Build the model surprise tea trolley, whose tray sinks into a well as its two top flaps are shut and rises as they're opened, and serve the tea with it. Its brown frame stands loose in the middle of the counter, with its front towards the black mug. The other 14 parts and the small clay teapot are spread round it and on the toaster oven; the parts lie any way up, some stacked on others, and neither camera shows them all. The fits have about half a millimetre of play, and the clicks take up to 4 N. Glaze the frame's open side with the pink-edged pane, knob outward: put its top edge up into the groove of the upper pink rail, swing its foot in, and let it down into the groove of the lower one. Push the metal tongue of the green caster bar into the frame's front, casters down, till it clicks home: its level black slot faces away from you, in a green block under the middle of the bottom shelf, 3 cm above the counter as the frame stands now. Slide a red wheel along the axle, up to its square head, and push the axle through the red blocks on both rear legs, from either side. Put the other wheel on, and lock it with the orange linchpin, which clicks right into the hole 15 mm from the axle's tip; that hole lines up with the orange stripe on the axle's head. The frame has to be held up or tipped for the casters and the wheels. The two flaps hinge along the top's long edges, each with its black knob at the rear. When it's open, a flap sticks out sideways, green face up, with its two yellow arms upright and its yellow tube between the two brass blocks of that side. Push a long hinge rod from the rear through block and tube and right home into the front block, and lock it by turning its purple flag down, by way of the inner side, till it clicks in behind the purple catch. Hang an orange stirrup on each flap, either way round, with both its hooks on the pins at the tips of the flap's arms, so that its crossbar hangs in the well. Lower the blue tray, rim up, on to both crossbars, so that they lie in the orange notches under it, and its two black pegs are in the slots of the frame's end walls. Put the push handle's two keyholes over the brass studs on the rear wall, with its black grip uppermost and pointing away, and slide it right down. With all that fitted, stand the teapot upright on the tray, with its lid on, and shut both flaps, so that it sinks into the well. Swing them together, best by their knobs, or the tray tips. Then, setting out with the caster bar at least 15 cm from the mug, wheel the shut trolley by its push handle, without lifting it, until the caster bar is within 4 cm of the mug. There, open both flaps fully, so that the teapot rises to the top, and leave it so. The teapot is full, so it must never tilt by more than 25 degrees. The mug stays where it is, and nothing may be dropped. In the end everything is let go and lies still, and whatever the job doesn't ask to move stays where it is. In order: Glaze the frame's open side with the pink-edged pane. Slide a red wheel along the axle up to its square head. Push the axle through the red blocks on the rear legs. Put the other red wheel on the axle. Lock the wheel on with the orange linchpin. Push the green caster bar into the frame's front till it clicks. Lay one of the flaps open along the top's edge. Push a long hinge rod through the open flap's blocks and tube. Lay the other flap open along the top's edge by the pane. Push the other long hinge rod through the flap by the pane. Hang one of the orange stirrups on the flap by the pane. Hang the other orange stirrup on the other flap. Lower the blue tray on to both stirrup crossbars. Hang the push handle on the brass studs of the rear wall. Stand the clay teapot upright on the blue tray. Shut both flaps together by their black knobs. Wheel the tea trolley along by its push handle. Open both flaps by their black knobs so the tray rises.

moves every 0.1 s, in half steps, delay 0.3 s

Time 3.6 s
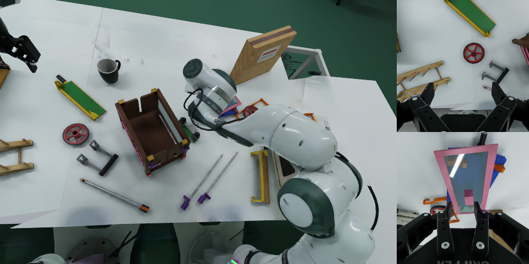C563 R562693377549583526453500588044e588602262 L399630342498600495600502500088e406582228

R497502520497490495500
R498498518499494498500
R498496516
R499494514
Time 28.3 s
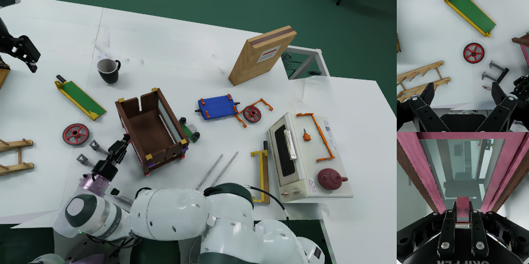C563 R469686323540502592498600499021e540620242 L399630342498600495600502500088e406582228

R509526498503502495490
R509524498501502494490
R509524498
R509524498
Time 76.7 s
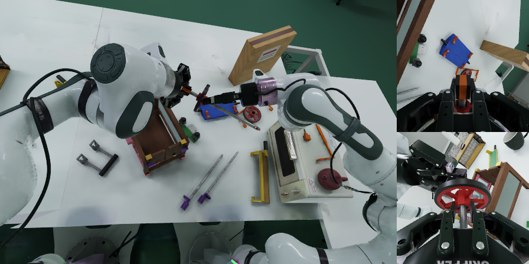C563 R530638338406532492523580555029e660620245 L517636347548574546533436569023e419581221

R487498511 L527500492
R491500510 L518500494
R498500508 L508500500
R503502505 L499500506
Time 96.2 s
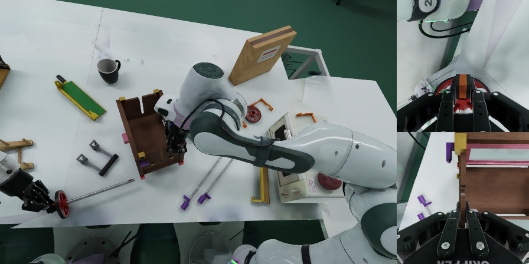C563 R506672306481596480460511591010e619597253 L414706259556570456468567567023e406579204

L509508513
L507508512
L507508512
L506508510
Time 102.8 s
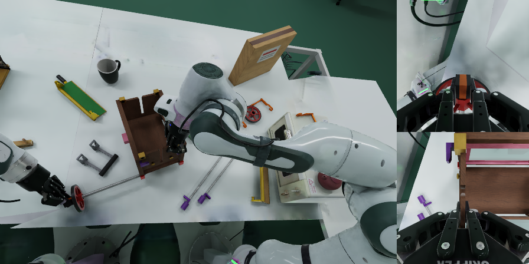C563 R506672306481596480460511591010e619597254 L426707265556572459467565568023e408579204

L583488530522498509490
L584490528522498509490
L558488516517498506490
L552488514515498506490
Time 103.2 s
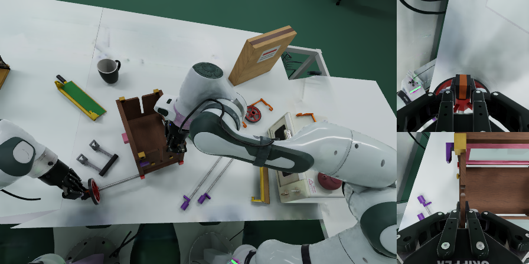C563 R506672307481596480460511591010e619597254 L440707272552579466464556575023e410579202

L546490513514498503490
L549490512514498503490
L539490507510498502490
L534490506510500502490
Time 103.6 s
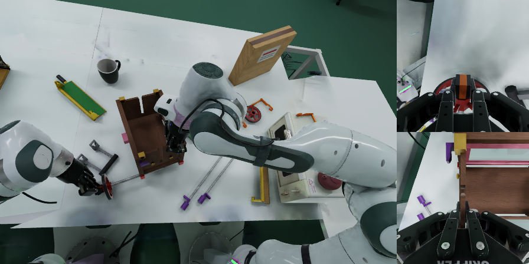C563 R506672307481596480460511591010e619597254 L449707276549583473462548579023e412579199

L528490505508500502490
L522490501506500501490
L522488501
L522488501506500501490
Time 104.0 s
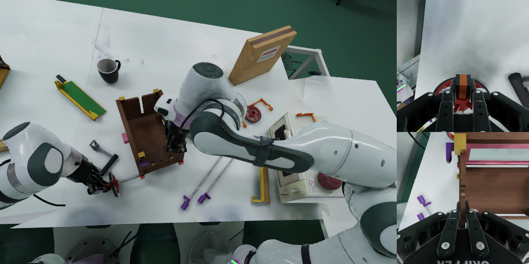C563 R506672307481596480460511591010e619597254 L454707278547585477461543581023e413579198

L522488503
L524488504506500501490
L526488504
L526488504506498501490
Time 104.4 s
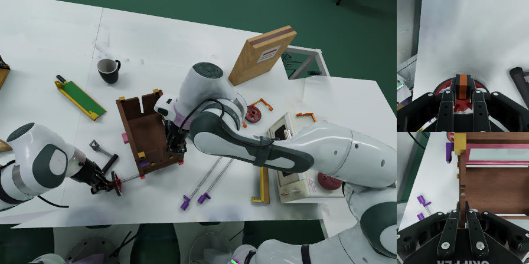C563 R506672307481596480460511591010e619597254 L456707279546586479461541582023e413579198

L522488503
L518488502
L515488499
L513488499
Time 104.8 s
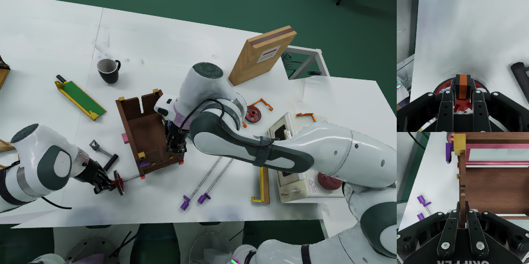C563 R506672306481596480460511591010e619597254 L458707280545587481460539583023e413579197

L511488498
L507488497
L503492497
L501494496
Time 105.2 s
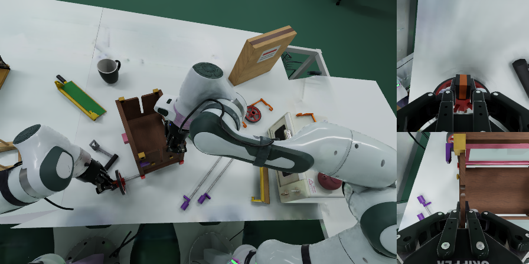C563 R506672307481596480460511591010e619597254 L459707280545587482459538583023e413579196

L501496496
L501496496
L501496496
L501498496
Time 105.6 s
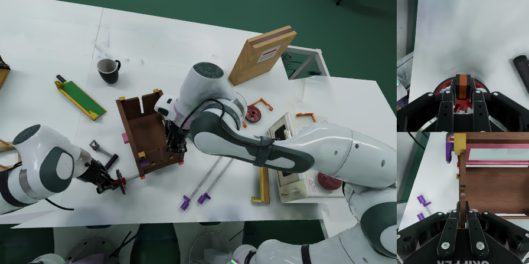C563 R506671307481596480460511591010e619597254 L459706280545588483459537583023e414579195

L501498496
L501498496
L501498496
L501498496
L501498496
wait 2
L519500507504502501490
L535500517508502500490
L537500517508502500490
L545502525512502503490
R496502499 L548502530514502503490
R494502499 L552502533516502504490
R494502499 L546502531512500501490
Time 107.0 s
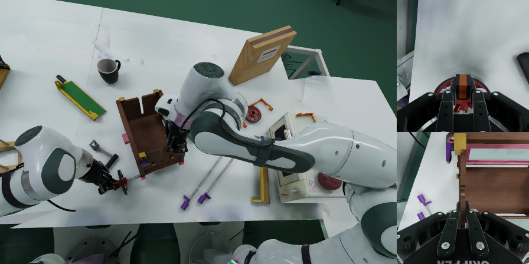C563 R507671307481596480459511591010e619597254 L461706280545588484460536584023e414579195

R494502499 L542502531510500500490
R494502499 L540502530506500499490
R492502498 L540502530506500499490
R492502500 L538502530
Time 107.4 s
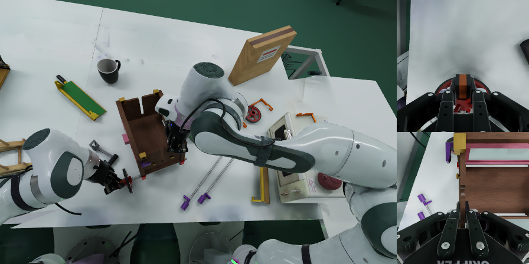C563 R507672306482596480459511591010e619597254 L465706281544589488460531586023e414580195

R492502500 L538502530
R492502500 L540502530
R492502500 L540500530
R492502500 L536500529
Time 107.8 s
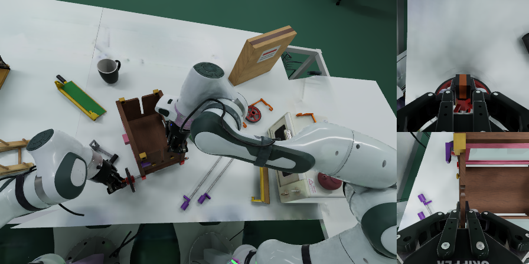C563 R507672306482596480459511590010e619597254 L467706282544589489461530587023e415579195

R494502501 L532500528
R494502501 L529500525
R494502501 L527500525
R494502501 L525500524
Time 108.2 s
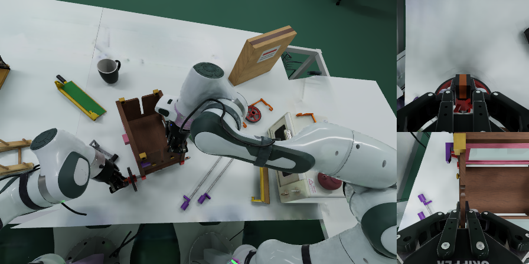C563 R507672306482596480459511590010e619597254 L469706283544589489461530587023e415579197

R494502501 L525500524
R494502501 L524500522
R494502501 L518500521
R494502501 L512500517
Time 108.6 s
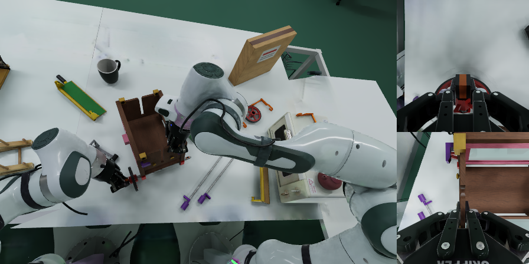C563 R507672306482596480459511590010e619597254 L470706283544589489461530587023e415579197

R496502501 L505500514
R495502503 L500502510
R495502503 L496500509
R495500503 L496500509
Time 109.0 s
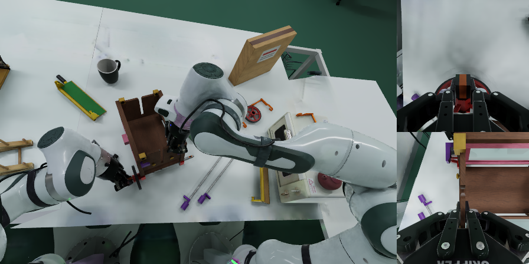C563 R507672306482596480459512591010e619597254 L472706285544589489461530587023e415579199

R496500501 L496500509
R496500501 L496500509
R496500501 L496498507
R496500501 L496498507
R496500501 L496498507
R496500501 L496498507
R496500501 L496498507
R496500501 L496498507
R496502499 L496502507
R497504497501502502490 L495506505
R499506496 L493508503501498502490
R499508494503502503490 L494512501
R499506494 L492516498503500505490
R499504494 L491518496
R499500494 L491518494
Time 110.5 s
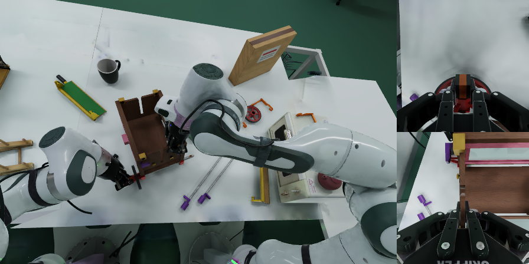C563 R507673306481596480460511591010e619597254 L472707285544589490461530587023e415579201

R499498496 L490520491
R499498496 L490520491
R499498496 L490520491
R499498494 L490520491
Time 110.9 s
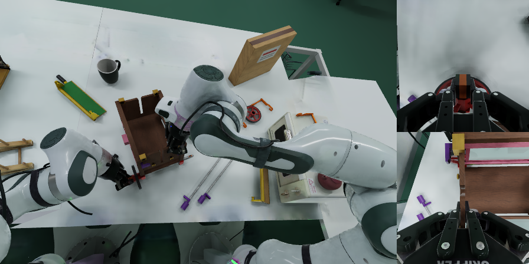C563 R507673306481596480460511591010e619597253 L472708285543590490460529587023e415579201

R499498494 L490520491
R499498494 L490520491
R499498494 L490520491
R499498494 L490520491
R499498494 L490520491
R499498494 L490520491
R499498494 L490520491
R499498494 L490520491
R499498494 L490520491
R499498494 L490520491
R499498494504500501540 L490520491
R499498494504500501540 L490520491
R499498494504500501540 L490520491
R511500496502500499531 L488520489
R519504505500500498518 L486520489
R522504509500500498505 L486520489
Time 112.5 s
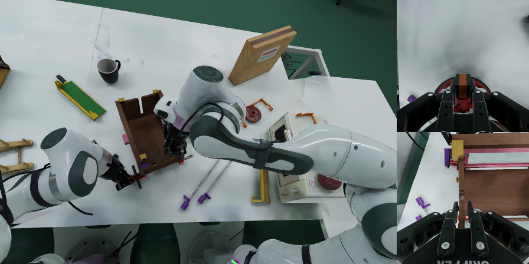C563 R505673305479596481460510591027e619597253 L473708286543590491460528587023e415579201

R520502509 L484520488
R513500505 L484520488
R508500502 L484520488
L484520488
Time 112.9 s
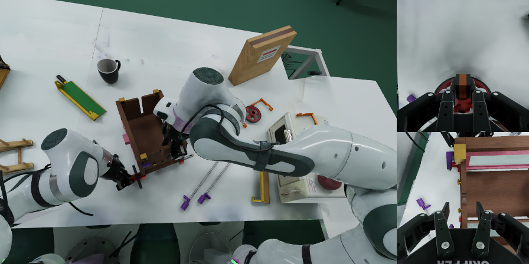C563 R506673305479596481461510592051e620597253 L473708286543590491460528587023e416579201

L484520488
L484520488
L484520488
R511454507 L484520488
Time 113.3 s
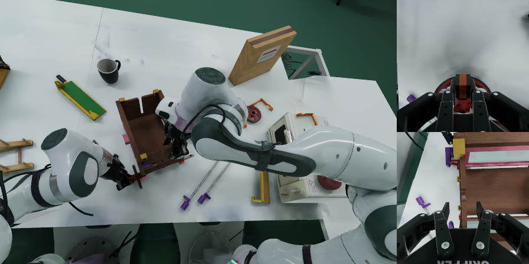C563 R506673306480596482461509592051e620597253 L473708286543590491460528587023e416579201

R519410517 L484520488
R544386539501504494500 L484520488
R563384556501506488500 L484520488
R575414563502508484500 L484520488
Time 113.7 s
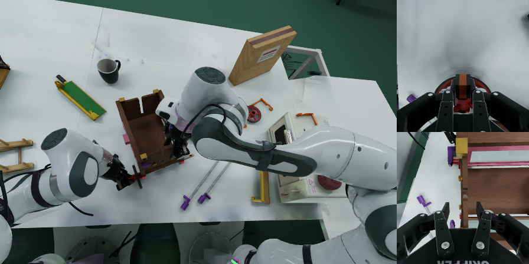C563 R508670305481596481459510591051e621597252 L473708286543590491460528587023e416579201

R577442564502508482500 L484520488
R577462566505508481500 L484520488
R555478552504506484500 L484520488
R557484553506506483500 L484520488
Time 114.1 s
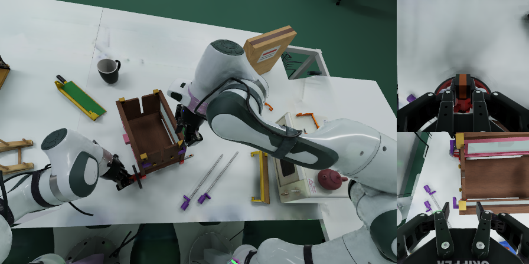C563 R518656313485597481462512592051e622596251 L473708286543590491460528587023e416579201

R562486558507506481500 L484520488
R571484564507506479500 L484520488
R553484552506506483500 L484520488
R555484554506506483500 L484520488
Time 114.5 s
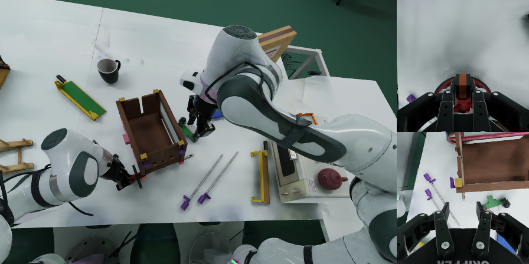C563 R528653319491598482466514593051e621596251 L473708286543590491460528587023e416579201

R558486557507506481500 L484520488
R571488564507506479500 L484520488
R553488552506504483500 L484520488
R555488552506506483500 L484520488
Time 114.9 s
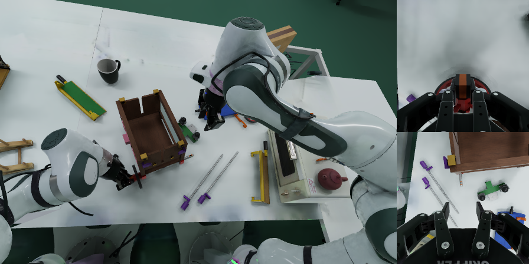C563 R536653326496599483469514594051e620595251 L473708286543590491460528587023e416579201

R561490554506506483500 L484520488
R572492562507506479500 L484520488
R554490548506504485500 L484520488
R554492548506506485500 L484520488
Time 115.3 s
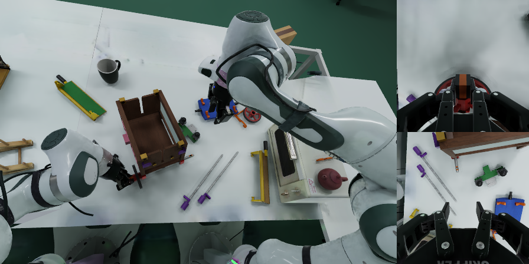C563 R546653334504599485473515595051e618596252 L473708286543590491460528587023e416579201

R560494551506506483500 L485520486
R572496560507506479500 L485520486
R555496546504504484500 L485520486
R554498548504504484500 L485520486
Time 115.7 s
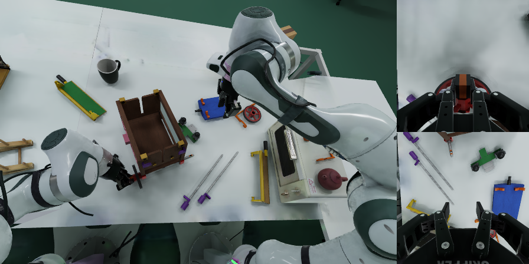C563 R555654341510599487476515596051e617596253 L473708286543590491460528587023e416579201

R558500551506506485500 L485520486
R566504559507506481500 L485520486
R549504545505504487500 L485520486
R549508545503504486500 L485520486
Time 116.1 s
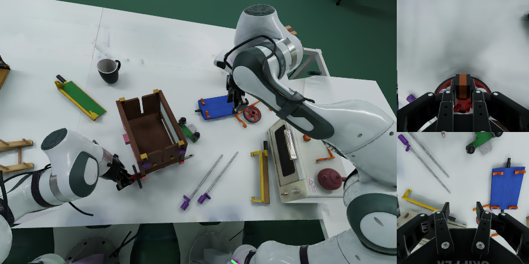C563 R565655348518598489480515597051e616597255 L473708286543590491460528587023e416579201

R552514549505506487500 L485520486
R562520558506506485500 L485520486
R545518546502504490500 L485520486
R544524548502504490500 L485520486
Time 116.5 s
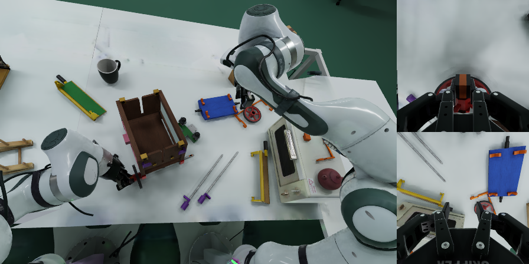C563 R575656354525596491483513598051e615599257 L473708286543590491460528587023e416579201

R547530552505504489500 L485520486
R556536559506506485500 L485520486
R538528548504504491500 L485520486
R536536550506504491500 L485520486
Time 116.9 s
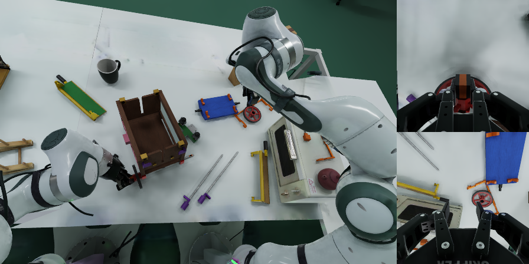C563 R584660360531595492487513598051e615601260 L473708286543590491460528587023e416579201

R539542552509504490500 L485520486
R548550559509504488500 L485520486
R532542549508504492500 L485520486
R528552548509504490500 L485520486
